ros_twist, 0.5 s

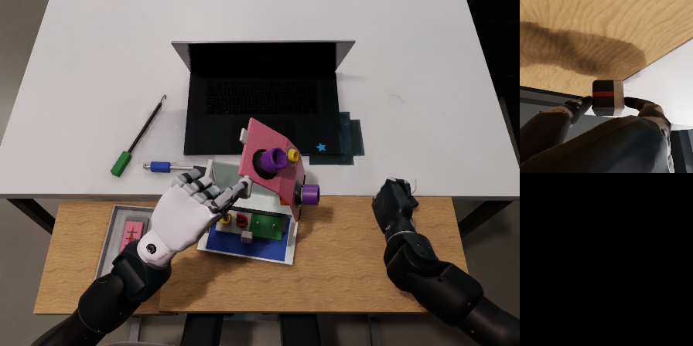R 518 -281 50, 42 -58 -70, 81 58 0, 34, tips 10 90 163, 11 146 178, -5 101 117, -19 108 113, -38 117 110. L 408 34 301, 66 -73 -21, -3 -30 95, 20, tips 11 104 158, 11 151 161, 26 112 111, 34 109 111, 57 108 108. Camera 133 -19 880, 47 4 -88, 9 -100 0

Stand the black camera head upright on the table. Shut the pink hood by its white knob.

right_twist: {linear: {x: 0.000, y: 0.000, z: 0.000}, angular: {x: 0.00, y: 0.00, z: 0.00}}
right_gripper: {position: 0.000}
right_thumb: {thumb_x: 0.000, thumb_y: 0.000, thumb_z: 0.000}
right_index: {index_x: 0.000, index_y: 0.000, index_z: 0.000}
right_middle: {middle_x: 0.000, middle_y: 0.000, middle_z: 0.000}
right_ring: {ring_x: 0.000, ring_y: 0.000, ring_z: 0.000}
right_little: {little_x: 0.000, little_y: 0.000, little_z: 0.000}
left_twist: {linear: {x: 0.008, y: 0.097, z: -0.102}, angular: {x: 0.17, y: -0.02, z: 0.00}}
left_gripper: {position: 0.000}
left_thumb: {thumb_x: 0.000, thumb_y: 0.000, thumb_z: 0.000}
left_index: {index_x: 0.000, index_y: 0.000, index_z: 0.000}
left_middle: {middle_x: 0.000, middle_y: 0.000, middle_z: 0.000}
left_ring: {ring_x: 0.000, ring_y: 0.000, ring_z: 0.000}
left_little: {little_x: 0.000, little_y: 0.000, little_z: 0.000}
